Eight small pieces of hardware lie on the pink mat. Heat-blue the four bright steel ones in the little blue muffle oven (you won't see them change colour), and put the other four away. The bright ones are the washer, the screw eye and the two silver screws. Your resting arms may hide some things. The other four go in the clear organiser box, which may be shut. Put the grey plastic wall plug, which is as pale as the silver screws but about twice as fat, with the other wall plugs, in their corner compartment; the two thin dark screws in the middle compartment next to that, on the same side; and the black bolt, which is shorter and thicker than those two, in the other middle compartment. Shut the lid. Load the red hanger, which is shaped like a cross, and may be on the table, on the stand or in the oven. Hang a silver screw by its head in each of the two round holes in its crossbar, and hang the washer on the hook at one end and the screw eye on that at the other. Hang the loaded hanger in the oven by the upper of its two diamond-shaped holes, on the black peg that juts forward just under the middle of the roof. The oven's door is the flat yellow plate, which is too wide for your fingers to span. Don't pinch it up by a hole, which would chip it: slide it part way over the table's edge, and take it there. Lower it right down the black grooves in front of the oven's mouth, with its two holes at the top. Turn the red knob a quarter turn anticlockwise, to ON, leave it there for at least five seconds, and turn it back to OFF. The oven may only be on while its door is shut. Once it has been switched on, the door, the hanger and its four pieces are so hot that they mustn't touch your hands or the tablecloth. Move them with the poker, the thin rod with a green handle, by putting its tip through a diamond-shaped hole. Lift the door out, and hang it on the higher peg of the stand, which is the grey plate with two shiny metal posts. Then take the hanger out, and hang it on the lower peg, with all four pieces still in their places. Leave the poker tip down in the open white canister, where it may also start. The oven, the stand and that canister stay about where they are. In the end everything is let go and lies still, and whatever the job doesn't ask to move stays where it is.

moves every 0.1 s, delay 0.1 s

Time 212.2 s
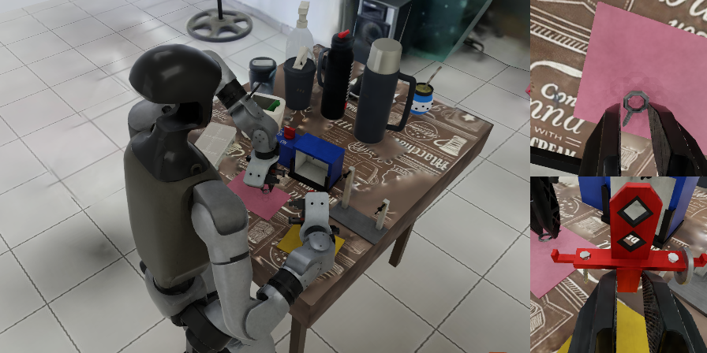C545 R524697425500531595600500500014e492682348 L499709447503600491406506533017e467634470

R487500516 L499500498495496498500
R486500516 L499500497495496499500
R489500512 L499501497496497499500
R489500512 L500500498496497499500
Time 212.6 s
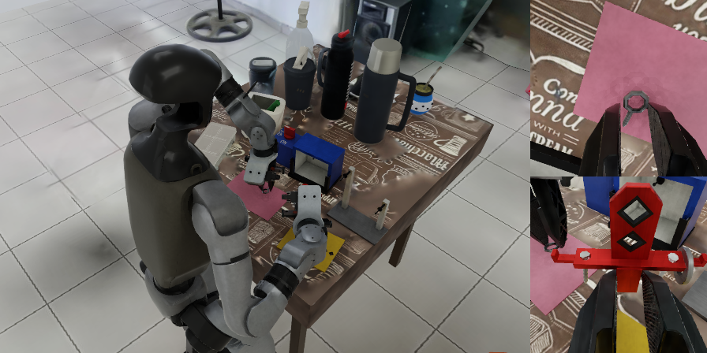C545 R520697430500531595600500500014e492684350 L499709447506599486404510528017e464635471

R489499514 L499500498495496498500
R486499516 L499500497494495498500
R485499516 L499500497494495498500
R485499516 L500500497494495498500
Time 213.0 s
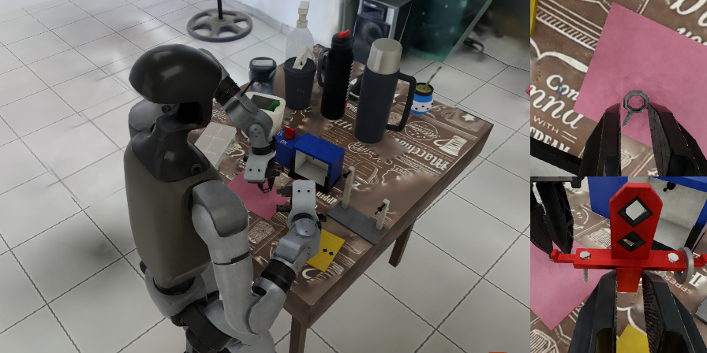C545 R518697433500531595600500500014e492685352 L499709447509598482403513523017e463635472

R486499515 L500500497495496498500
R486499515 L500499497494495497500
R485499516 L500499497492494497500
R484499516 L499499497491493497500
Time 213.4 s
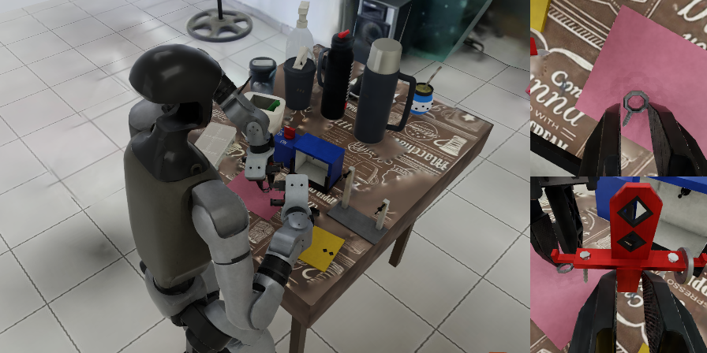C545 R514697438500531595600501500014e492687355 L499708447514596476403517514017e460636474

R484499516 L500499496491493497500
R484499516 L501497496489490495500
R484499516 L500497495487488494500
R487499512 L500497496490491496500
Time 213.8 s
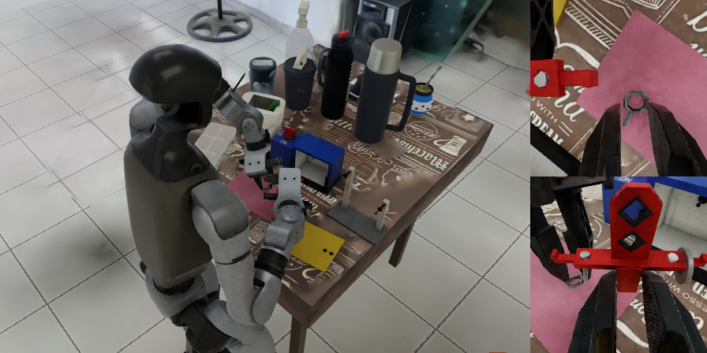C545 R511698443500531595600501500014e492689358 L499708447522592468403523500017e455638476

R491498508 L500497495489491496500
R494497504 L501496495487488494500
R494497504 L500496496484485493500
R494497504 L500495494483486493500e478513505
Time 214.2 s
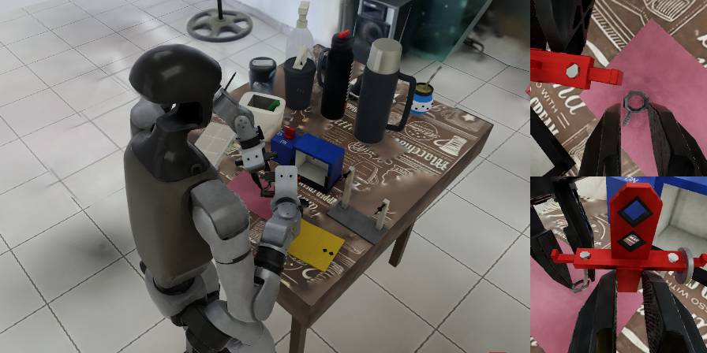C545 R509698445500532595600501500014e492689360 L499707447533586460406528482017e449640478

R494497504 L501494494483486492500
R494497504 L502493495484486492500
R495497504 L503492494484486492500
R495497503 L502493495484486492500
